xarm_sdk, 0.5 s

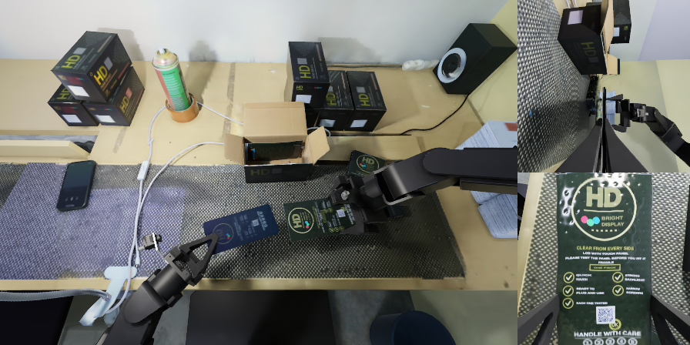R 395 -182 93, -5 44 -90, 99 14 2, 89. L 333 112 121, 74 -67 -8, 2 -10 100, 2. Base. Camera 218 26 624, 48 -3 -88, -3 -100 2
right.set_servo_cartesian([395.5, -182.4, 93.1, 178.8, -26.3, 98.6])
right.set_gripper_position(754)
left.set_servo_cartesian([333.4, 111.8, 121.3, 94.6, -3.2, 47.3])
left.set_gripper_position(20)
base.move(0.0, 0.0, 0.0)

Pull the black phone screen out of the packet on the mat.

right.set_servo_cartesian([339.2, -175.4, 85.5, 179.5, -23.9, 91.3])
right.set_gripper_position(667)
left.set_servo_cartesian([359.0, 97.6, 107.1, 97.3, -4.7, 43.1])
left.set_gripper_position(0)
